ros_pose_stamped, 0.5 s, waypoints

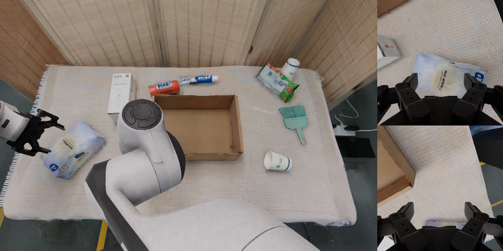R 362 138 217, -1 27 -96, -88 45 14, 80. L 433 418 212, 3 -24 -97, -91 40 -13, 74. Camera 203 -33 852, 40 0 -92, 1 -100 0
right_pose: {position: {x: 0.3625, y: 0.1379, z: 0.2169}, orientation: {x: -0.509, y: 0.850, z: 0.119, w: 0.064}}
right_gripper: {position: 0.0799}
left_pose: {position: {x: 0.4327, y: 0.4184, z: 0.2119}, orientation: {x: 0.538, y: -0.834, z: 0.109, w: 0.050}}
left_gripper: {position: 0.0739}

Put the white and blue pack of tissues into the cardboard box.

right_pose: {position: {x: 0.3878, y: 0.3528, z: 0.1650}, orientation: {x: -0.374, y: 0.906, z: 0.177, w: 0.092}}
right_gripper: {position: 0.0758}
left_pose: {position: {x: 0.4951, y: 0.5060, z: 0.1625}, orientation: {x: 0.424, y: -0.884, z: 0.174, w: 0.087}}
left_gripper: {position: 0.0678}
